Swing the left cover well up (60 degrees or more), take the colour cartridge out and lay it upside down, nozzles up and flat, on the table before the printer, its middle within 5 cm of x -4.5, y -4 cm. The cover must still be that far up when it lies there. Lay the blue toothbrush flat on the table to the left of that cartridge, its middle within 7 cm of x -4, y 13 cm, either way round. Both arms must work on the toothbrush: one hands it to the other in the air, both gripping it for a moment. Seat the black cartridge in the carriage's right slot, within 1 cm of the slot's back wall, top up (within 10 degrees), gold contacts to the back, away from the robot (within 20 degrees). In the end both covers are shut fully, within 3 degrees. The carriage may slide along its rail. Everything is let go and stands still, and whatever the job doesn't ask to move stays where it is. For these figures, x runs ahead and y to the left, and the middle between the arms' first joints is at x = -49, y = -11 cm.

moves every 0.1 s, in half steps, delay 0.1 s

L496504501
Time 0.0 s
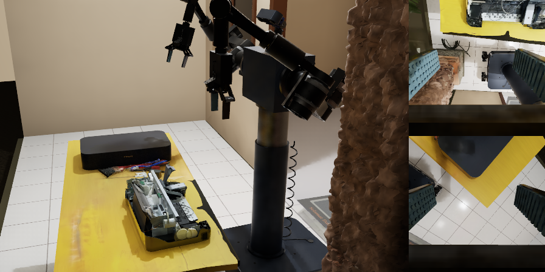C520 R463611817472596490418482554086 L514609599500600501465499594085

L480510503498502506500
L461526501495504509500
L445542499492506510500
L430556500491506514500
L418566504489510517500
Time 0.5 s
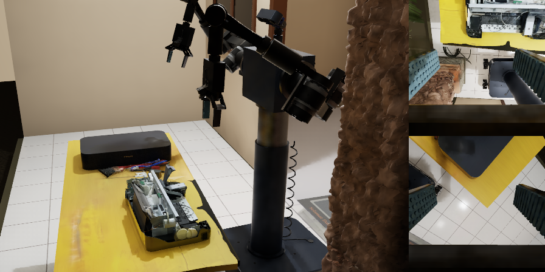C520 R463611817473596490418482554085 L504618598494600496466501594085

L408574507487512519500
L401580515485516522500
L397582526487520525500
L398582540489524526500
L399582555492528529500
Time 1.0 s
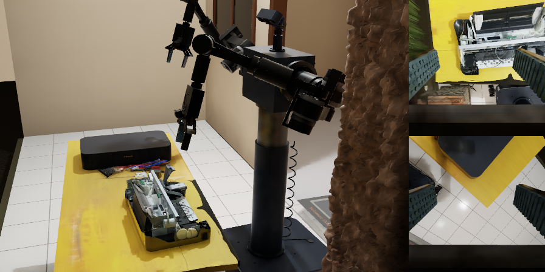C520 R463611817473596490418482554085 L475642603470594486481509598085

L405578574493530530500
L415570593495534530500
L429562613498538529500
L444554631502538529500
L458542644504538529500
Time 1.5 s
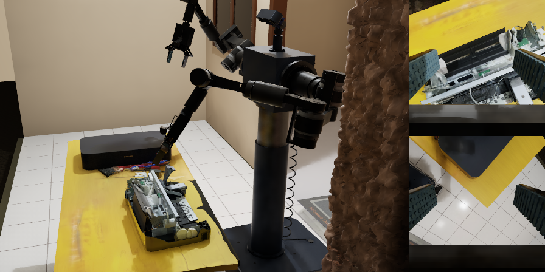C520 R463611817473596490418482554085 L453662628441581498510510599085

L478532654507538528500
L496520656511538528500
L510508653512536526500
L522498644513534522500
L530490632514530520500
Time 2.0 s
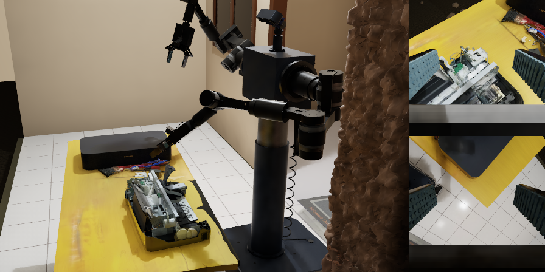C520 R463611817473596490418482554085 L453667669428563528541507591085

L532486612513524517500
L530484592510522514500
L525484566507516509500
L515488540505508504500
L505492517
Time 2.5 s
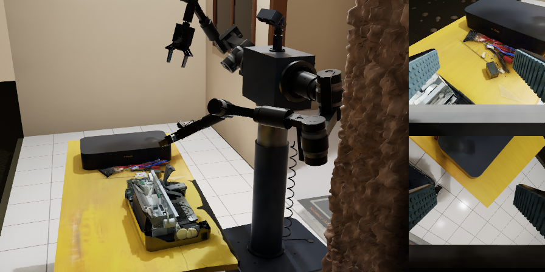C520 R463611817473596490418482554085 L460665690427553544555505584085

L500494506
L501494504
L499494502
L499492504
L499494504
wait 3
L501500504504500499500
L505502515511498498500
L509504529519498494500
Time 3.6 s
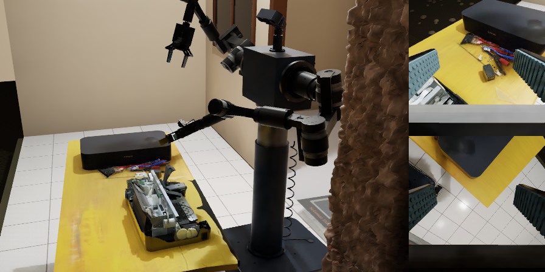C520 R463611817473596490418482554085 L460665692427551546554501584085

L512508543529498489500
L516506555540496485500
L520504563547494483500
L521500565554492479500
L521496565562490476500
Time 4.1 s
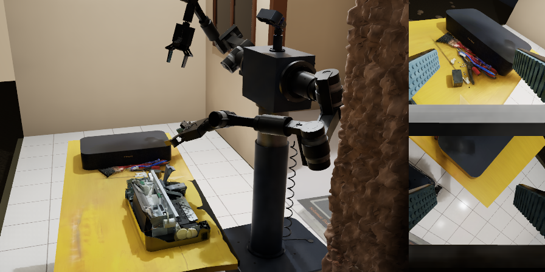C520 R463611817473596490418482554085 L464665705431541560549466580085

L519490560570486472500
L516486550572486471500
L512482536576484468500
L508482520581480466500
L503486503581478466500
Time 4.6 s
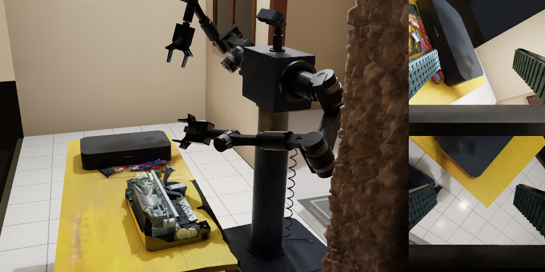C520 R463611817473596490418482554085 L468660719428511569518407533085

L500492483583478464500
L498498463583474466500
L500510447581472470500
L504524431581470470500
L509536418576468472500
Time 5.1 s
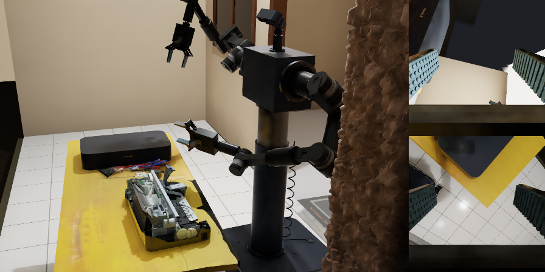C520 R463611817473596490418482554085 L468661707413487547489411455085

L517548406575466474500
L527560401570466479500
L538566401564464481500
L551570401559464485500
L560570407552466487500
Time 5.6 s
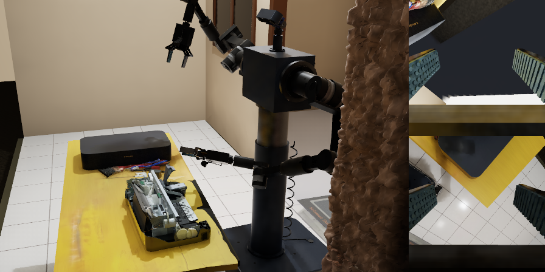C520 R463611817473596490418482554085 L477676680401487506500461408085

L565568415545466489500
L566562424537468492500
L566554435532472495500
L562546446525476496500
L551536459518482498500
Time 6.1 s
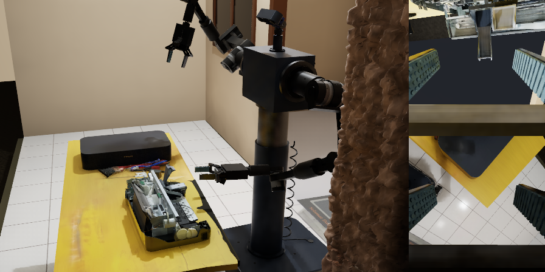C520 R463611817473596490418482554085 L492690662403496477523492403085

L538524471513486498500
L521514484507492498500
L508506495
hold
hold
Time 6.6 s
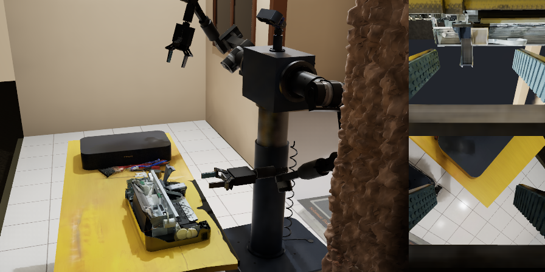C520 R463611817473596490418482554085 L499695656405499469531500405085

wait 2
L491508497502500494491
L481514493504500489491
L482518491504500489493
L482516491503500491500
L483514494503500491500
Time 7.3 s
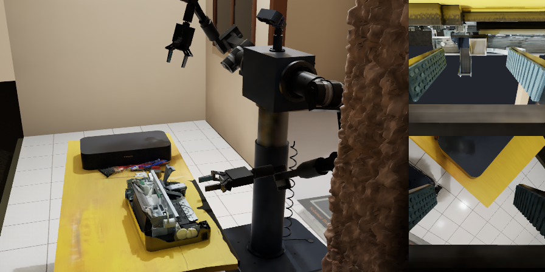C520 R463611817473596490418482554085 L496699655405508469531500405074

L486512493503500491500
L488510493503500492500
L489510496502500494493
L489510496500500494493
L489508494500500494494
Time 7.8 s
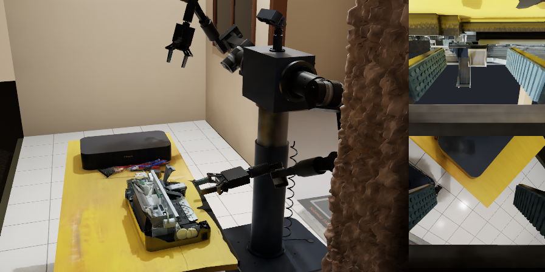C520 R463611817473596490418482554085 L493702653406516469532500405067

L491506495502500494500
L492506497502500494500
L492506497
L493506495501500496500
L494506498
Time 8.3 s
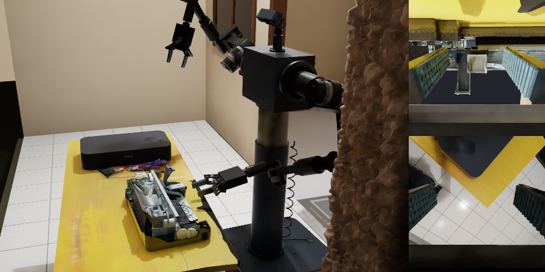C520 R463611817473596490418482554085 L491704652407521469532500405066

L494504498501500496500
L494504498
L494504498501500498500
L496504499
L496502499501500496500
